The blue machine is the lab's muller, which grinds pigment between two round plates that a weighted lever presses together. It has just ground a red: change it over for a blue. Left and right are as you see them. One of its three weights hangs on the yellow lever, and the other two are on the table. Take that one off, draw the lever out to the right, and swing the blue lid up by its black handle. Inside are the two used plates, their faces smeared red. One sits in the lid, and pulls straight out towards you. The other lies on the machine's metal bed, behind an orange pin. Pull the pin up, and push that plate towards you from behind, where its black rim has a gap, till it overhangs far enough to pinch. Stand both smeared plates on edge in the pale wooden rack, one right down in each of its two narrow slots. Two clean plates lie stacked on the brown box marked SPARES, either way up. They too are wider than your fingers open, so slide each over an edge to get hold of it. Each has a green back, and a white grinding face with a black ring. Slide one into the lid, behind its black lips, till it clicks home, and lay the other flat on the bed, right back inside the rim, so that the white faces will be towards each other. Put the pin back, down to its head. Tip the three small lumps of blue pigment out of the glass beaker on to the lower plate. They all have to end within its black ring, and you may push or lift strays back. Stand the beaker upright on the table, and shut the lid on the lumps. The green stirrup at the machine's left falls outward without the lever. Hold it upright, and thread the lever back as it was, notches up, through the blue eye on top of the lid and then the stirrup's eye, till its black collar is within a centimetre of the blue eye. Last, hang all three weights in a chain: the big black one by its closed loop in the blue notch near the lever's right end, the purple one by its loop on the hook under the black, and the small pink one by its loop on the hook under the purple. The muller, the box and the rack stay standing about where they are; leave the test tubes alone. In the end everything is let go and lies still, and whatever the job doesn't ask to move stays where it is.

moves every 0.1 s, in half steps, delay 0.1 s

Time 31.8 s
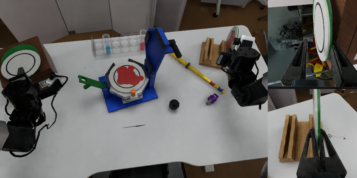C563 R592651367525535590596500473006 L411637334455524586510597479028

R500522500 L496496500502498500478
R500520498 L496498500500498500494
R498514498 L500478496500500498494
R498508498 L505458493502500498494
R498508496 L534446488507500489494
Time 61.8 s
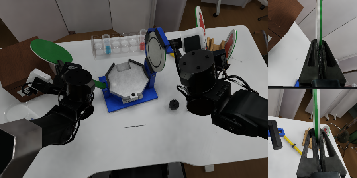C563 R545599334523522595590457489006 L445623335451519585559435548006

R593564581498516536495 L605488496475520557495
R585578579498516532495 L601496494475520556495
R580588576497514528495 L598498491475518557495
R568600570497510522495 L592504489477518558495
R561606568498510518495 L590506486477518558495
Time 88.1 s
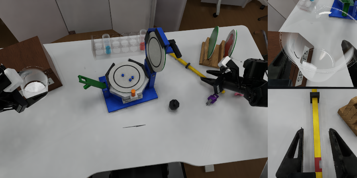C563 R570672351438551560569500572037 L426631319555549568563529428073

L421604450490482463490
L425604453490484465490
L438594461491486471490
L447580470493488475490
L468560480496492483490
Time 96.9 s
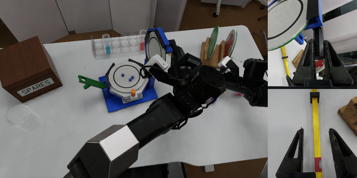C563 R570672351438551560569500572037 L531614338500518598548414516016

L414484476496504504500
L397488470493502505500
L387506467491504507500
L383522466491506507500
L385546464491506509500
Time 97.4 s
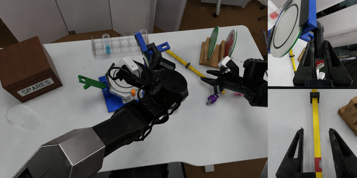C563 R570672351438551560569500572037 L513612332510521597547413514016

L389564465489506509500
L401586468487506511500
L411602471487506511500
L430616478484506512500
L500500500500500500500
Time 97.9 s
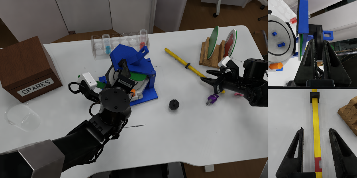C563 R570672351438551560569500572037 L491623326517523596548413512013

L500500500500500500500
L506498497502506496500
L498510496
L498508496
L500508496498500502514
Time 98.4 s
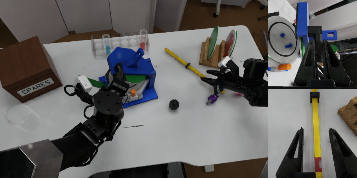C563 R570672351438551560569500572037 L489624326517523596548413512013

L495538491491500511500
L487566486484500518493
L480578486484502514487
L474588485487504511492
L477584487487506509500
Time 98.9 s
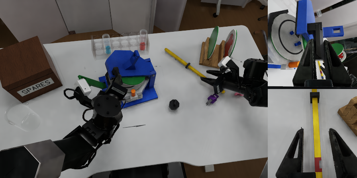C563 R570672351438551560569500572037 L487630324517526595550415514016

L481582490487504511500
L489566493489504509500
L493552495491504507506
L496536496493502505500
L496530496495502505500
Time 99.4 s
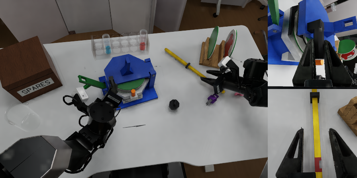C563 R570672351438551560569500572037 L484642323519531593553417517016

L498520498496502504514
L500514498496500504512
L498506498498498504507
hold
hold
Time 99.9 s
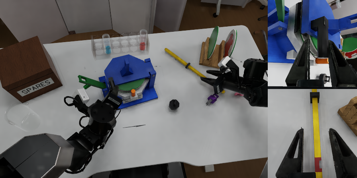C563 R570672351438551560569500572037 L484645323520534592555418518027

hold
L500500502500500500485
L500496504502500500485
L500498504502500500491
hold
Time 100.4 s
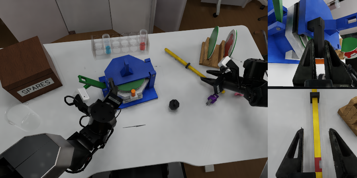C563 R570672351438551560569500572037 L484644323520533592555418518016

hold
hold
R484510514498498500495 L498508500500498500514
R466522528498496500495 L498514498498498502500
R458528533498496500491 L500514498498500502495
R462528530498498498493 L500506496498502500488
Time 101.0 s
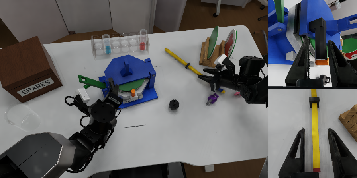C563 R567674355437551559569500573031 L484645323519533592555418518026

R478516520 L500504496498500500504
R487506511 L498504496498500500510
R496502504500500500474 L500504498500500500506
R498500502502500500474
R498500502500500500488
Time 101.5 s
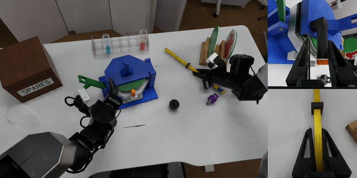C563 R563677358437552558568500573011 L484646323519533592555418518027

R498502500500500500491
R500500500500500500491
R498502498500500500491
R498502500 L491490471500502504505
R500500500 L483480442499502506506
R503472492504498500491 L448498442492508533493
R508442485508496499491 L421522456485514561491
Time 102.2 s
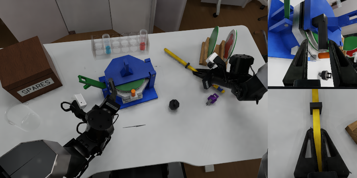C563 R563677358437552558568500573010 L481645317519535592560422517030

R504426464531484494491 L401532488480516570482
R500426450552474490491 L400528508480520570487
R492446449554470488491 L405524539476524564482
R488452462552470488491 L414520562473526559488
R481450476554470488491 L429512576478522548500
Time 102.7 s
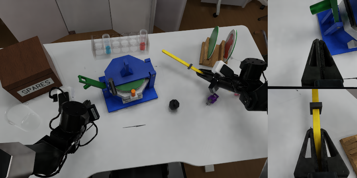C563 R561663349429538560551469580010 L459653317508561579597476508001

R478444483556470488491 L446512578479520538500
R475446489556470486491 L491500559488512521500
R474446495556470486491 L529486544495502507500
R472444499556468488491 L549470526
R471442505556468488491 L552452520
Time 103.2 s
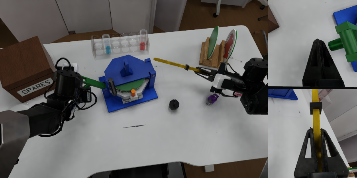C563 R555651345417520552523428565010 L454654330500572570600501499000

R468444512556468488491 L547458514502504496500
R466444516556468488491 L539472511
R462446528556470486491 L523486507
R462448536554470488491 L516490504
R457454541543474491491 L508496501
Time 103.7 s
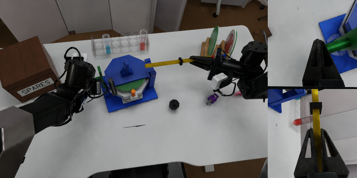C563 R547639349406510533499404526010 L462647333502571570600500497000

R454462545535480492491 L506496501
R453478521519488496491 L506496501
R456488499506496501491 L506496501
R471494491 L506496503
R485496492 L506498501
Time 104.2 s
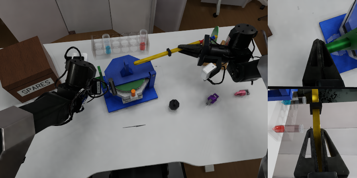C563 R537634354403508523493400507010 L462647333501571570600500498000

R496496498 L504498500
R500496500
R502496500
R504496500
R502496500
R500496500
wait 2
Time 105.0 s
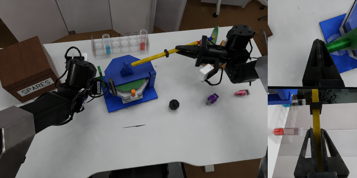C563 R535634354403508523493400506010 L462647333501571570600501498000

hold
R504496502500504500491
R508496503500508500491
R508496503500508500491
R506498503
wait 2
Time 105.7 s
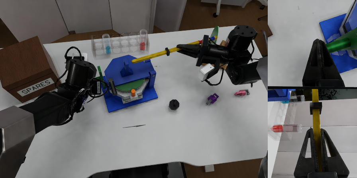C563 R536633354404508527494400507010 L462647333501571570600501498000

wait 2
R496502498
R490504497
R485504494
R485504494
R485504494
R485502494
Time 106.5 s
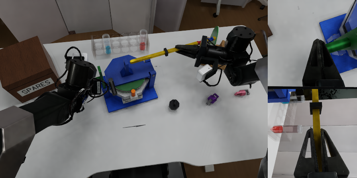C563 R535633354404508528494400507010 L462647333501571570600501498000

R483502494
R481502492
R481500492
R485500494
R485498494
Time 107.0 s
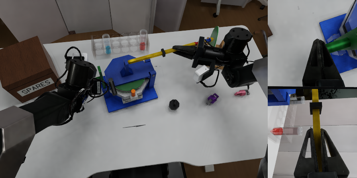C563 R533633354405508529494400507010 L462647333501571570600501498000

R500500500500500500491
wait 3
R510500503
R519500508
R519500508
R513498508
R506500503
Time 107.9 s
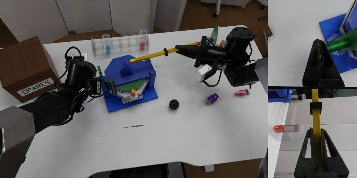C563 R535634354405508529494401508010 L462647333501571570600501498000

hold
hold
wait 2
R496500498
R493500491
R489500487
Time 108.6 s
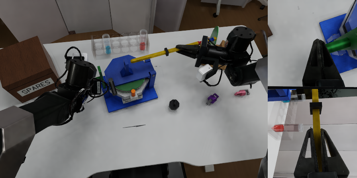C563 R536633354405508529494400507010 L462647333501571570600501498000

R489500487498498500491
R487498490
R485498492
R483498494
R481498494500502500491
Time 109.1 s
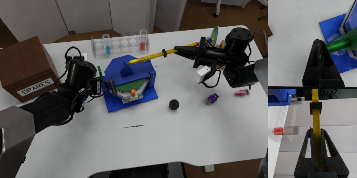C563 R533633353404508528494400507010 L462647333501571570600501498000

R483498494
R489498495
R494498497
hold
hold
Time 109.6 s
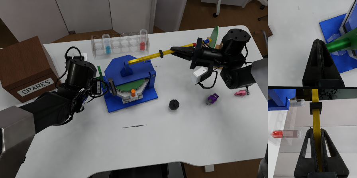C563 R531633352405508529494400507010 L462647333501571570600501498000

R471502491
R442506483
R424506477
R424506475
R440504481
R453504484
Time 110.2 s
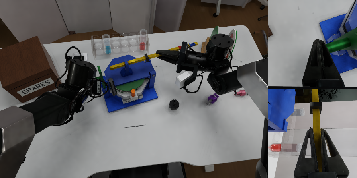C563 R517633348405508530494400507010 L462647333501571570600501498000

R461504487
R461504487502498502491
R457504485502498504491
R457506485500498504491
R471506489
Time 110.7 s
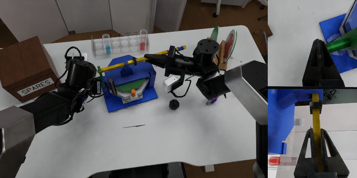C563 R508634345405507529495400507010 L462647333501571570600501498000

R483504494500500502491
R492502499
R494502497
hold
hold
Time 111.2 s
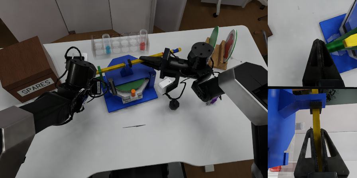C563 R505635344405506529496400508010 L462647333501571570600501498000

hold
R500502500500500500515
R500500500500500500515
R500502500498500500511
hold
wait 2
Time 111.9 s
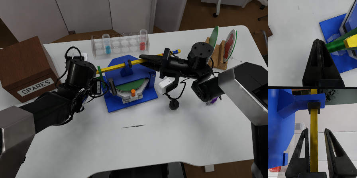C563 R505635344405505529497400508023 L462647333501571570600501498000

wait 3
R529498491500500500506
R558496485500500500506
R569496480492508503508
R565496477481516506506
R550504466460528511509
R541510459446540516507
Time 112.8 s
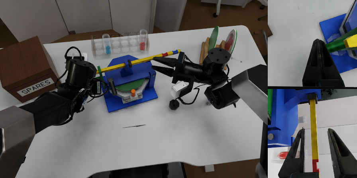C563 R517634340407506536502402519035 L462647333501571570600501498000

R540518450440544517510
R537524446438542517507
R539532446440542517510
R539538446440544517508
R539550446438542517511
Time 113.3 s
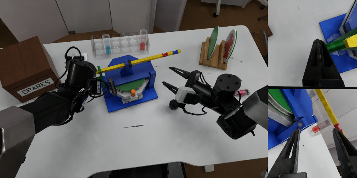C563 R527640330427519565535429561050 L462647333501571570600501498000

R537552446438542517507
R538562448436544517508
R536564448438542517505
R534566454444538516500
R531566457448534514500
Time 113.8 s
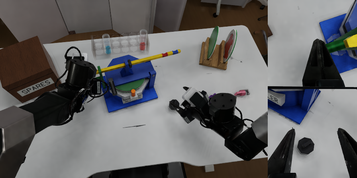C563 R537654319449548571572478566063 L462647333501571570600501498000

R524556469461526507500
R519542478473518503500
R510524487486508502500
R505514491492504501500
R505508495
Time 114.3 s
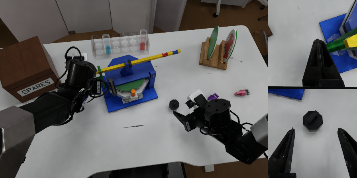C563 R542664313457562566584499555063 L462647333501571570600501498000

R502506496
R502504498
R502504498
R502504498
R500504498
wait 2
